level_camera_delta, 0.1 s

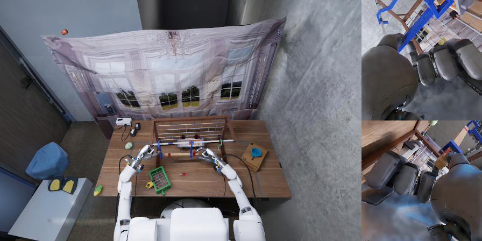R 87 1173 630, -98 21 -3, 3 0 -100, 16, tips -47 -154 228, -46 -178 230, -17 -147 130, 6 -146 128, 25 -145 122. L -170 1061 607, 96 26 6, -7 2 100, 7, tips -72 156 215, -74 172 216, -37 148 124, -17 150 124, 3 154 118. Camera 1346, -2 77 63, 100 3 0

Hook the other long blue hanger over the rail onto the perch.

R500500500500500500484t500500500i500500500r500500500 L505504508500500500493t500500500i500500500r500500500
